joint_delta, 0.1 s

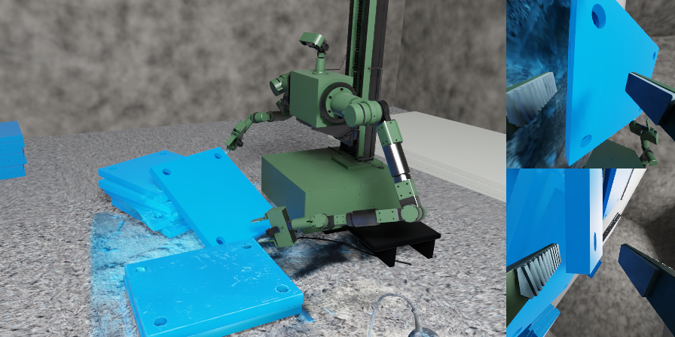R joints 70 -39 -91 -134 -119 -30 47, 339 -320 290, 70 62 -35, -7 55 83, 71. L joints 93 55 -40 -100 10 3 -120, 361 203 92, 62 -69 -38, 25 -28 92, 83. Camera 938 1742 965, -32 -88 -34, -94 34 0

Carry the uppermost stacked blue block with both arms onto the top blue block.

R508496493504498498496499
